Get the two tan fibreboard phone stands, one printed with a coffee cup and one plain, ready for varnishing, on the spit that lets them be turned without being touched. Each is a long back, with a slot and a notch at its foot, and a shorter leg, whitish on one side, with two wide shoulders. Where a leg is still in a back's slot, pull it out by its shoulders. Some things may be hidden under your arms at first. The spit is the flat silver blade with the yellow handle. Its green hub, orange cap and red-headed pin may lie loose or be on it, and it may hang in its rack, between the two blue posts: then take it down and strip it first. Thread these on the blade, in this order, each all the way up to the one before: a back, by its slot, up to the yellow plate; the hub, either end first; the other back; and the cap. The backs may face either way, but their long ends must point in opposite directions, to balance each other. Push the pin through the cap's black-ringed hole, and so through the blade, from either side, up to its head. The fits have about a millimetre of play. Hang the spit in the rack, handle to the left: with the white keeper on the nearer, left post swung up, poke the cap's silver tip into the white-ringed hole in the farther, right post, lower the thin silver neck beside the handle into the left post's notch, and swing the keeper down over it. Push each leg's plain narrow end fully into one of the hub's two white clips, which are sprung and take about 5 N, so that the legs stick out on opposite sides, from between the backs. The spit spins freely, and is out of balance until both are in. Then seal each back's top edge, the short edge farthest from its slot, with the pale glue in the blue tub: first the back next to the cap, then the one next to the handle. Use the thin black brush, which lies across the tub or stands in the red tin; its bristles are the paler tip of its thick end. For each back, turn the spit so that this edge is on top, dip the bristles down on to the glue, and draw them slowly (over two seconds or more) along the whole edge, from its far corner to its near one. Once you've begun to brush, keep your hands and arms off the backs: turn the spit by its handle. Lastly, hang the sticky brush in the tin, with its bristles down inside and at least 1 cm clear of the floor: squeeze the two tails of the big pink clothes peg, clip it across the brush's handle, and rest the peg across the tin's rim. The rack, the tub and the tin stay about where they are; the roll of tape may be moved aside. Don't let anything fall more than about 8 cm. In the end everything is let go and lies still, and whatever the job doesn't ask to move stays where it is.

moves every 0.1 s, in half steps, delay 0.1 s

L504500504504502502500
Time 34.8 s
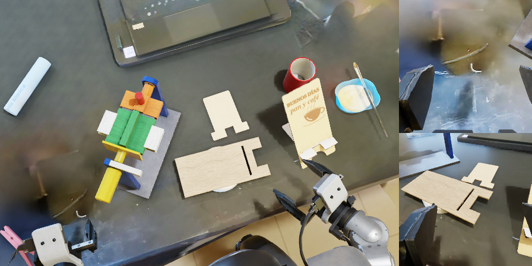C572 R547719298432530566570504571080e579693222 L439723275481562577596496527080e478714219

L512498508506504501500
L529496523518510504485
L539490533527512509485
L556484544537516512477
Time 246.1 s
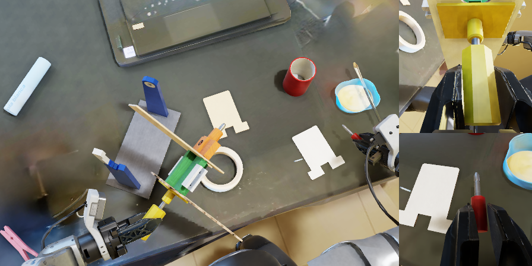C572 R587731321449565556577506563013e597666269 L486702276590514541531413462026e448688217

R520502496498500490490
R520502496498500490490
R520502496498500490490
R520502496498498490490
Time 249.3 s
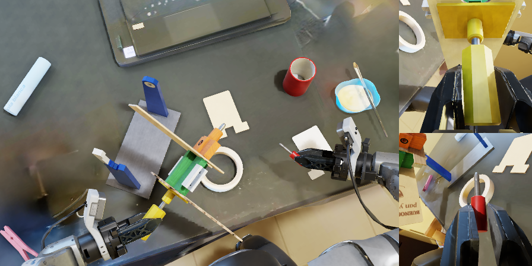C572 R549718307405523520531569565013e597671269 L486702276590514541531413462026e448688217

R429470467482482536490
R428470464481482538490
R429472462479484538490
R435472465479484538490e484554492
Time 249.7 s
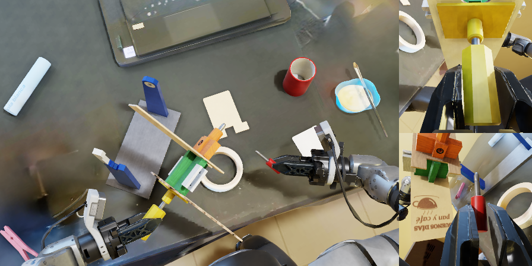C572 R536713302400501509506580560013e596678268 L486702276590514541531413462026e448688217

R456482476485490526490e487542489
R462484481488490519490
R464482487493490514490
R461482485491490518490
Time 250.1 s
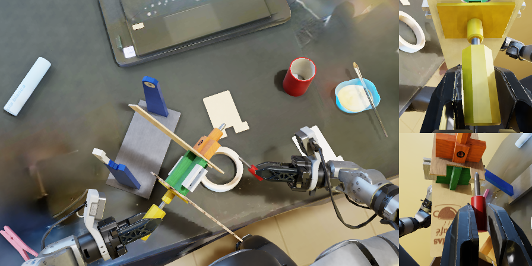C572 R527708298401483503487584552013e593685267 L486702276590514541531413462026e448688217

R473488487492492512490
R479490494494496508490
R481490497496496504490e492520494
R482488500497498505490e490522493
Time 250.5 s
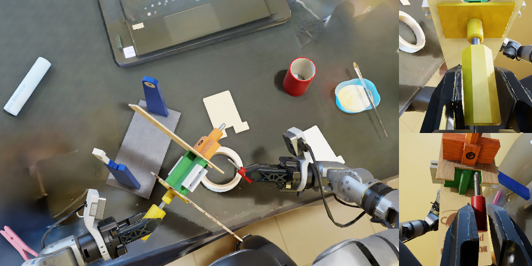C572 R523707297403478501481585549013e591687268 L486702276590514541531413462026e448688217

R484490501
R486492502500498500490
R489494499
R488492501
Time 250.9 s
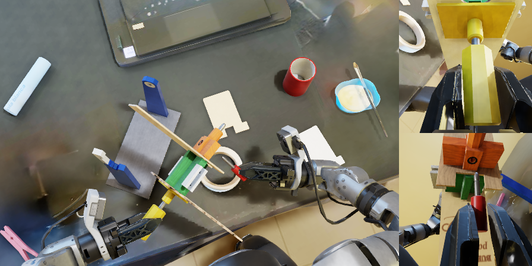C572 R520706298403476501479585548013e590690268 L486702276590514541531413462026e448688217

R487490503
R489490504e492514498
R495492502e494512495
R498496499
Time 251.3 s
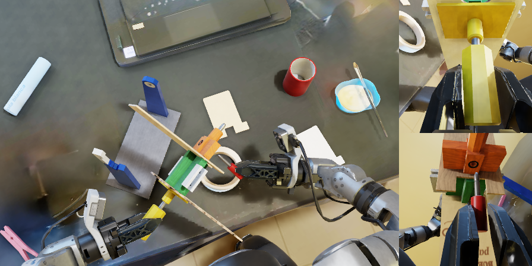C572 R519704298403475501479586547013e589691268 L486702276590514541531413462026e448688217

hold
hold
hold
hold
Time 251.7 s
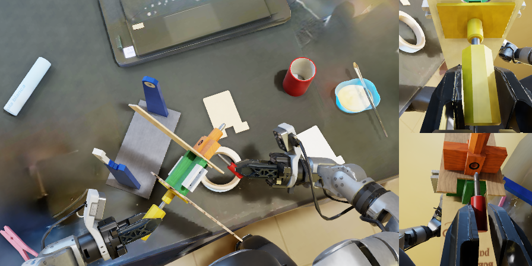C572 R519704298403476501479585547013e589692267 L486702276590514541531413462026e448688217

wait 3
R495498502502498501490
R491496504502496501490
R487496507
R488498505501496498490
